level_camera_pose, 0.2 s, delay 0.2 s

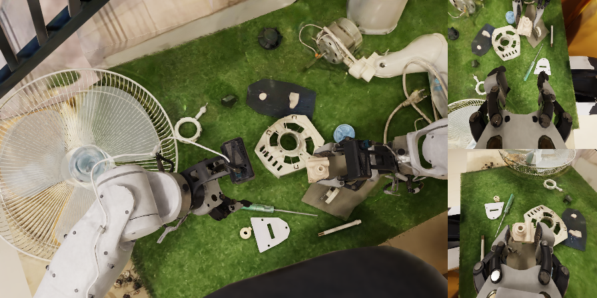R 189 985 230, -91 41 -6, -8 -4 100, 50. L 26 914 181, 69 68 25, 34 0 -94, 60. Camera 1074, 0 96 26, 100 0 0
R547746308409541494492496600050 L506729295569568525534500406060

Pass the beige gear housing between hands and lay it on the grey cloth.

R561746308409540509507495600009 L506728296568569525534501406060
